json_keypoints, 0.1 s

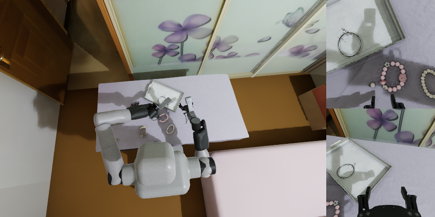R 460 -226 132, 80 9 -60, 13 -99 3, 70. L 395 5 61, 11 -6 -99, -80 -60 -5, 37. Camera 44 -22 1285, 32 -2 -95, -9 -100 -1
{"right": {"points": [364.7, -236.5, 203.8, 454.1, -181.1, 130.5, 466.1, -270.5, 133.2]}, "left": {"points": [381.8, 12.9, 180.0, 372.5, -11.9, 59.6, 417.5, 22.3, 62.4]}}

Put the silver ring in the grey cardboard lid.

{"right": {"points": [364.7, -236.5, 203.8, 454.1, -181.0, 130.5, 466.1, -270.6, 133.2]}, "left": {"points": [350.1, 17.2, 178.1, 337.2, -5.0, 57.4, 384.6, 27.1, 60.0]}}
